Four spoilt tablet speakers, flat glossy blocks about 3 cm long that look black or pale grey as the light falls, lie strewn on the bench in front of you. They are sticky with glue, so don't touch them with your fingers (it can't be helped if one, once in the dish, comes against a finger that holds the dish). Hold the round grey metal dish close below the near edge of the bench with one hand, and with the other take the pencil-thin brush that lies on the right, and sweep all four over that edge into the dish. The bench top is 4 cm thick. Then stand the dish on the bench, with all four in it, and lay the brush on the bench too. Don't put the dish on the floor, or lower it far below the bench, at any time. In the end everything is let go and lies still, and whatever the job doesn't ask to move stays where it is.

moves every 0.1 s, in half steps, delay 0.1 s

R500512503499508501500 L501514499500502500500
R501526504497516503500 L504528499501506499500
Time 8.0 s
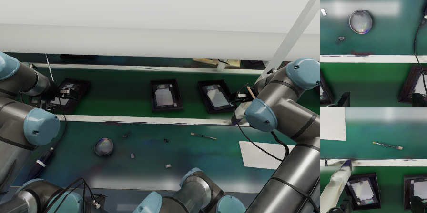C551 R587633365501588547400501500088 L406636367502589545400501502088

R500556508494534508500 L509564497503512500500
R500584514490550513500 L511594495504516499500
R500614517487568518500 L517634492507524499500
R500636523484582521500 L521666491509528497500
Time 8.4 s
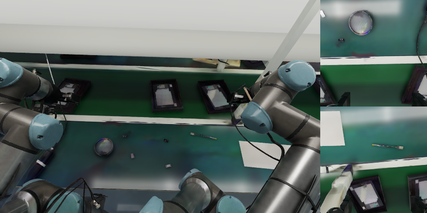C551 R587638366504590544401498512088 L407642367504589546400501506088

R500652523483590522500 L526690489510534499500
R499662525481596524500 L527704488510536499500
R498666524481600524500 L526712486511538497500
R497668525481600524500 L527716485511538497500
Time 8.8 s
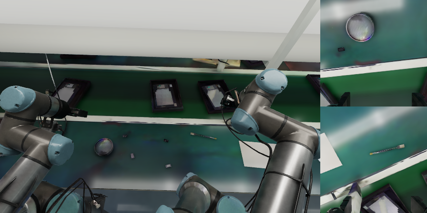C551 R587658369510594534415491551088 L410667366511587548402501521088

R497668525480602525500 L527716485511538497500
R497668525480602525500 L527716485510538499500
R495670524480602525500 L524700485510536499500
R495670524480602525500 L523682484510532499500
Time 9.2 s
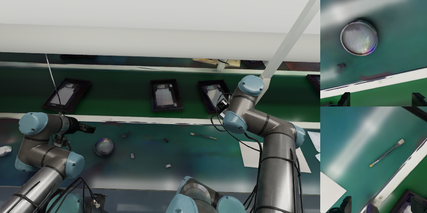C551 R587678372511597521445489583088 L414693365520584550407501536088

R495670524480600525500 L517646483507526499500
R495670524480600525500 L513614485507520499500
R497660523481596524500 L509574489504514499500
R495652521483590522500 L504544493503508500500
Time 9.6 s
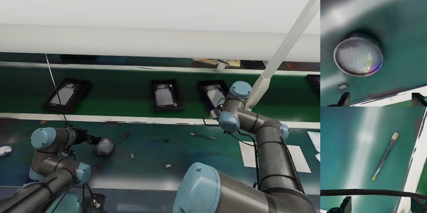C551 R587698375507599508485493599088 L416710363526583550411500545088

R497624517485574517500 L502524496
R497600514488560514500 L500512497
R497566508491540508500 L500506500
R498540504494524506500
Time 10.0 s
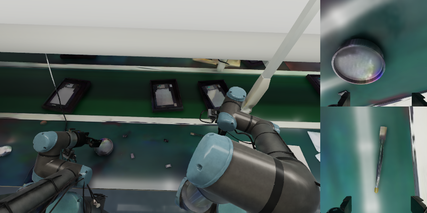C551 R586713377502600501515499599088 L416713363526582550412500547088

R500522503497514503500
R499512501499506501500
R501506501
hold
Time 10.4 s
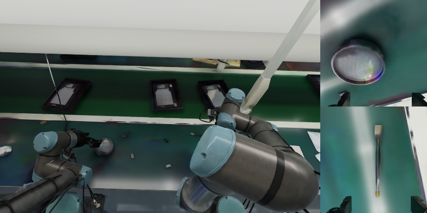C551 R586715378501600500520500598088 L416713363526582550412500547088

hold
hold
hold
hold
R494510500500500500465 L499512501500500500464
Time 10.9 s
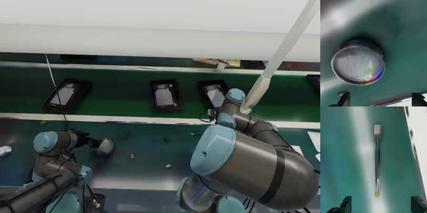C551 R586716378500600500520500598088 L416713363526583550412500547088

R490520501500500500465 L496524504500500500464
R480542502500500500465 L491548508500500500464
R472560502 L488570511
R467574504500502500478 L490574510500500500472
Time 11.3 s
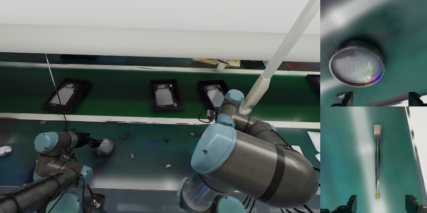C551 R585719378500600500521500598059 L415717364526582550412500547065

R467582504500502500493 L491572508500500500488
R473574504 L494560503
R480564502 L496550501
R487552501 L499534499
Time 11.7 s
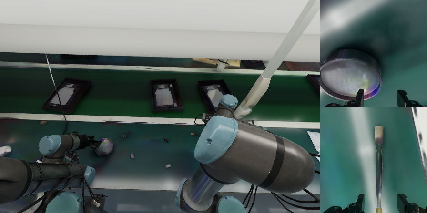C551 R582728378500600500521500598053 L414725365526582550412500547053

R492542500 L499522499
R496528498 L499514499
R497518500 L499508499
R497510500 L499504499
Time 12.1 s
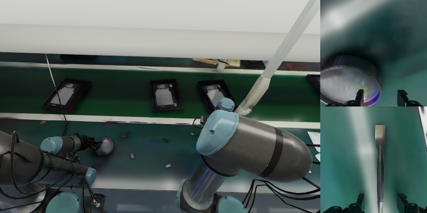C551 R581733378500600500521500598053 L414727365526582550412500547053

R499504501
R499502501
hold
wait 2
R500500500500500500460 L500500500500500500460
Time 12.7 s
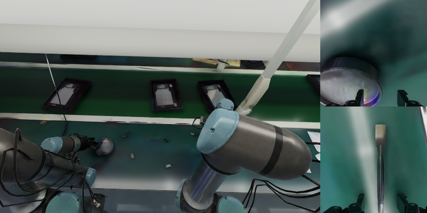C551 R581733378500600500521500598053 L414727365526583550412500547053

R500500500500500500460 L501500501500500500460
R500500500500500500460 L501500501500500500460
hold
R500500500500500500461 L500500500500500500460
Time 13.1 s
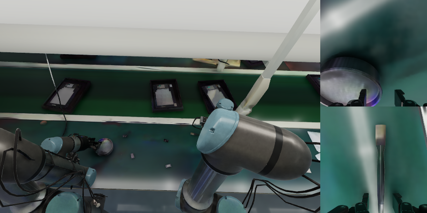C551 R581733379500600500521500598024 L414727364526583550412500547029

R500500497500500500476 L500500500500500500471
R500494500500500500488 L500500500500500500486
R500494500500500500488 L500500500500500500488
R501494501500500500492 L500500500500500500491
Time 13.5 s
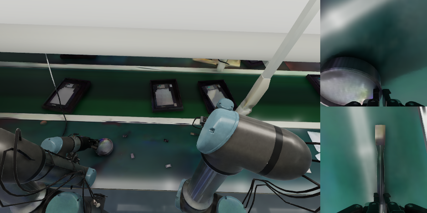C551 R581733379500600500521500598009 L414727364527583550412500547007

R501496501500500500492 L500500500500500500493
R501496501500500500492 L500500500500500500493
L500500500500500500493
hold
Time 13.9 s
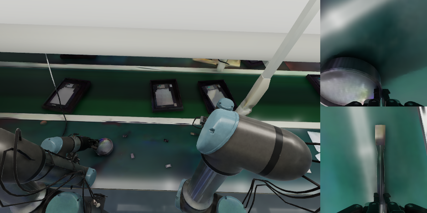C551 R581733379500600500521500598009 L414728364527583550412500547007

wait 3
R500486500 L500484500
R500472500 L500470500
R494444494 L518442499500496500493
R489420491501500501492 L537418498500494500493
R468404472503500506492 L588428493500484500493
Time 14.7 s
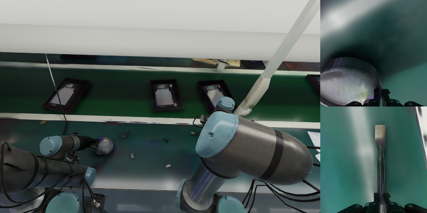C551 R581728378500600500521500598009 L415723364526583550411500546007

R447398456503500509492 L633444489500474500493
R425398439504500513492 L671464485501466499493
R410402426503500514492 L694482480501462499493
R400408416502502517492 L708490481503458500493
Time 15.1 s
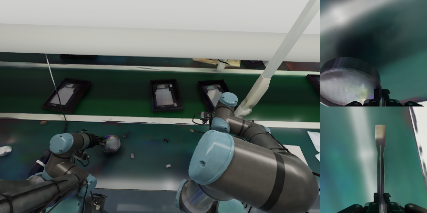C551 R574715373496600501521499598009 L431717363520583551407500536007

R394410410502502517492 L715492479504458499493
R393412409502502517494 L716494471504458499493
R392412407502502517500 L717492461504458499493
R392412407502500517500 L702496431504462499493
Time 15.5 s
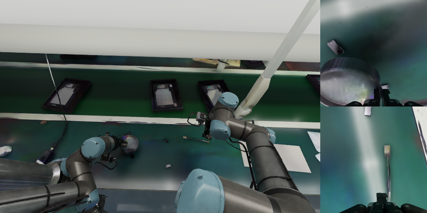C551 R562704363490599503522500598000 L457717361510583554402500519007

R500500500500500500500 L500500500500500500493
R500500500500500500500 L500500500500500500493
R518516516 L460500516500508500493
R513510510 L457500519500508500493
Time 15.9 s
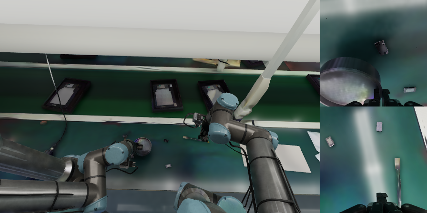C551 R558701360488599503522500597000 L467717358507583555401500513007

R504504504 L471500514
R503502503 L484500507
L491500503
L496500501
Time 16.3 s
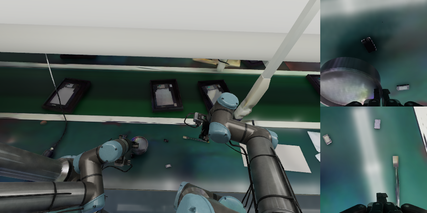C551 R559701360488599503522500597000 L463717359508583555401500515007

hold
hold
hold
hold
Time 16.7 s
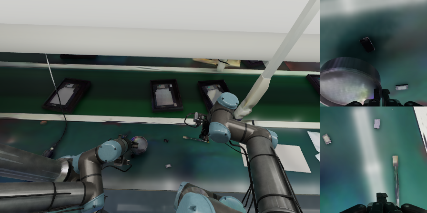C551 R559701361488599503522500597000 L463717359508583555401500515007

hold
R504512504499500499540
R508524509500500497540
R517546520499498493540
R523568527497498491540
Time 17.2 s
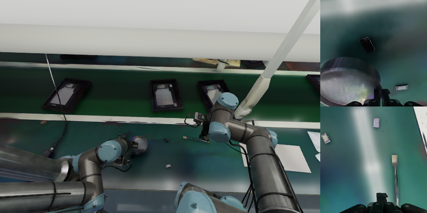C551 R560703361489599503522499597014 L463717359508583555401500515007

R528584535497498489539
R532596539497496489524
R534600542496496487512
R536604543496496487512
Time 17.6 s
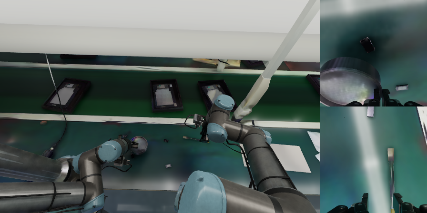C551 R563713366493600502521499598050 L463717359508583555401500515007

R534604542496496487500
R533602540496498487500
R526590530497498491500
R518580522499498493500
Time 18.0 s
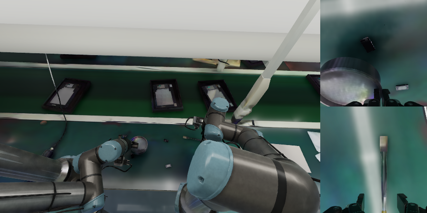C551 R567723371498600501520500598053 L463717359508583555401500515007

R511564512
R506552506
R501536501
R500522500
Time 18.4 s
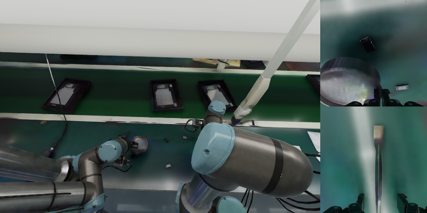C551 R569731373500600500519499598053 L463717359508583555401500515007

R499514499
R499508499
R497504497
R497502497
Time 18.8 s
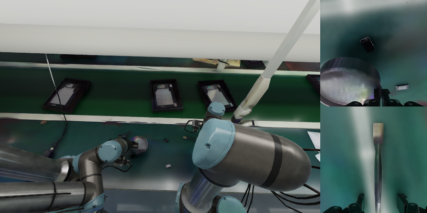C551 R569733373501600500519499598053 L463717359508583555401500515007

hold
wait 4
R499498496500502500482
R496496493500502500482
R496496493500502500460
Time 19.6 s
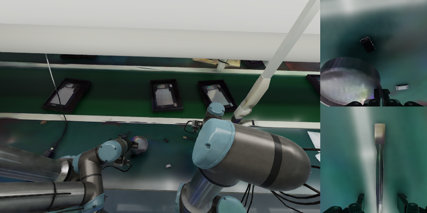C551 R569734373500600500519500598053 L463717359508583555401500515007

R496496496500500500460
R497498497500500500461
R497492497500500500466
R499494499500500500479
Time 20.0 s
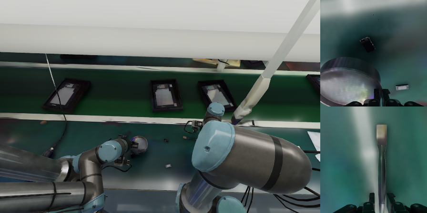C551 R568733372500600500520500598012 L463717359508583555401500515007

R499496499500500500488
R500496500500500500492
R500498500500500500492
R500498500500500500492
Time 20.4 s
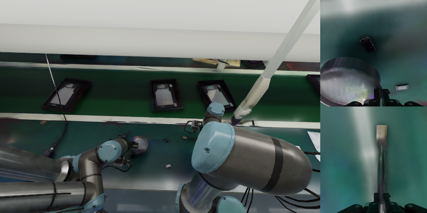C551 R568732371500600500520500598009 L463717359508583555401500515007

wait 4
R501484501 L510500493500498500493
R501470501 L522498485500496500493
R492444489 L547498466500492500493
R482424476500504500492 L569496451501488499493
R457432441499508499492 L591496419501484499493
R434448408499512496492 L604496395503480500493
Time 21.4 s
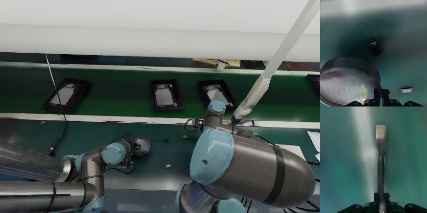C551 R567726370500600500520500598008 L469717355506583555401500511007

R415470382499516496492 L602498366503482500493
R401488362499518496492 L592500348504482499493
R396500353499520496492 L572502332504488499493
R393506348499520496492 L553504324504490499493
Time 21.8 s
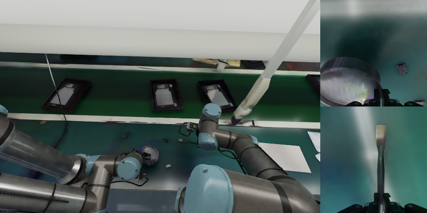C551 R556721356502600499527500596008 L481718339501583556400499503007

R399516353499518496492 L532504320
R404526362499518496492 L520506318
R429538397499512496492 L511506318
R452548427497508497492 L508508318
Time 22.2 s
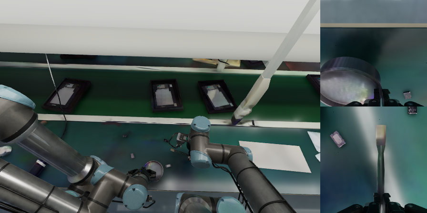C551 R544723339504600499534500594008 L485718317500583556400500501007

R473540457 L505508329
R486530477 L503508342
R493518487 L503506370
R496510493 L501504397
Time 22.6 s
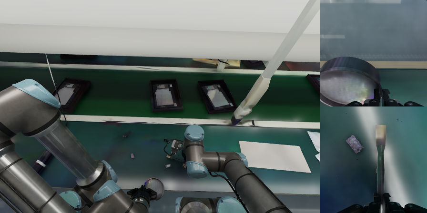C551 R541727335505600498536500593008 L486719299500582557400500501007

R499506496 L500502431
R500504497 L501502458
R500504497 L500500477
L502500487
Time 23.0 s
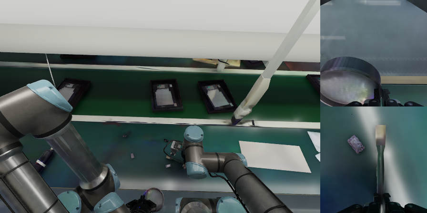C551 R541728334505600498536500593008 L486720289500582557400500500007

L502500493
L502500496
hold
hold
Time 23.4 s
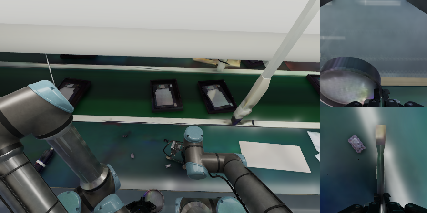C551 R541728334505600498536500593008 L486720289500582557400500501007

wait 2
R501506501503498503492 L500514497
R499514501503496506492 L500528494
R499520501504496507492 L499562493
R499522501504496507492 L497592491499500499494
R500520500503498506492 L497616494500500497494
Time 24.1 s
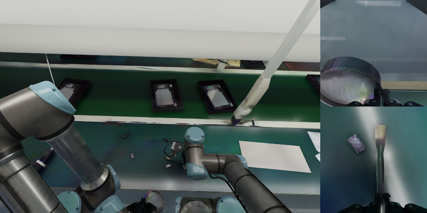C551 R541730334503600499535500594009 L486724287501582557400500501007

R500516500 L497630497499500496494
R500514500501500504514 L497624508
R500510500500500503512 L497614520500500494494
R500508500500500503512 L498582538
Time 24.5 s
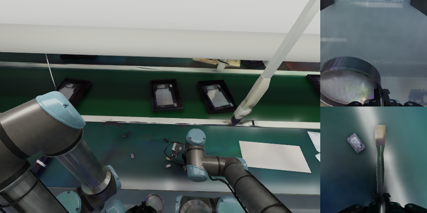C551 R541732334501600500534500594009 L486739287502583556400502501007

R500506500500500500512 L497552552
R500504500500500500505 L497528561
L499514562
R499502499500500500480 L498506549
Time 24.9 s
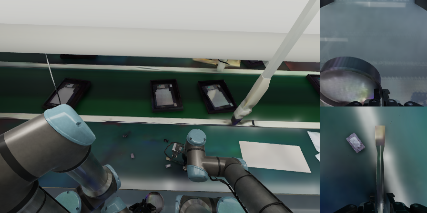C551 R541732334501600500534500594021 L486746292503583556400503501007

R499502499500500500480 L498502535
R499502499500500500480 L498502521
L498500513
R500500500500500500492 L498500507
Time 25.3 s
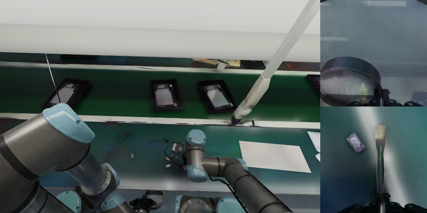C551 R541733334501600500534500594008 L486746296503583556400504501007

R500500500500500500492 L497500506
R500500500500500500492 L498500504
hold
hold
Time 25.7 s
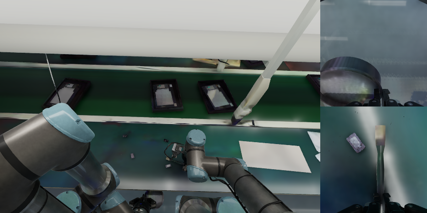C551 R541733334501600500534500594008 L486746297503582556400503501007

hold
hold
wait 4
R500500500500500500514
R500500500500500500507
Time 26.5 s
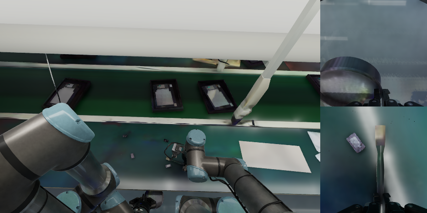C551 R541733334501600500534500594008 L486746297503582557400503501007

R500502500500500500507
R500504500500500500507
hold
hold
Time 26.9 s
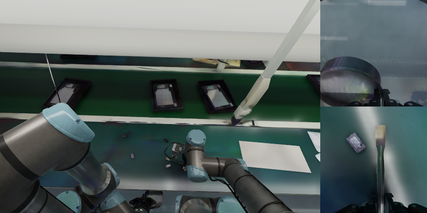C551 R541733334501600500534500594015 L486746297503582557400503501007

R500502500500500500485
R500500500500500500485
R500500500500500500485
hold
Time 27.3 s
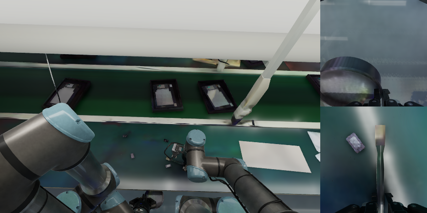C551 R541733334501600500534500594009 L486746297503582556400503501007

R500500500500500500492
R500500500500500500492
R500500500500500500492
hold
R499494496497500494492
R496490493495500489492
R492490480495500489492
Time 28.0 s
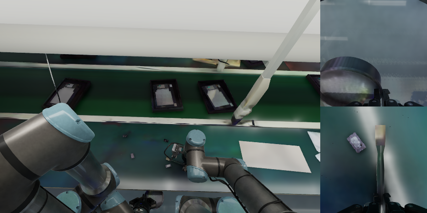C551 R541733333502600499534500594008 L486746297503582556400503501007

R488490467496500490492
R480494447497500491492
R475494433499502493492
R467498413499504496492
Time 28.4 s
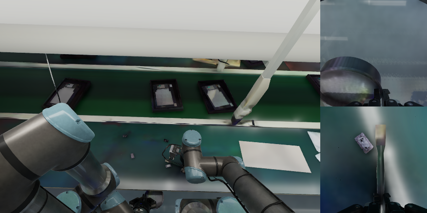C551 R539732329506600497534500594008 L486746297503582556400503501007

R461498399499506496492
R456500387500508497492
R453500379500510497492
R450500376500512497492
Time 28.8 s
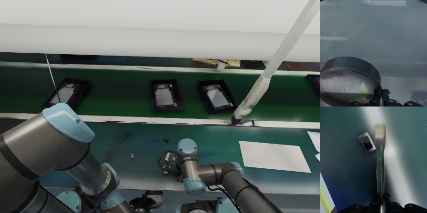C551 R534732317508600497537500593008 L486746297503582556400503501007

R449500374500514497492
R452500386499516499492
R454500394499516499492
R460500409499514499492
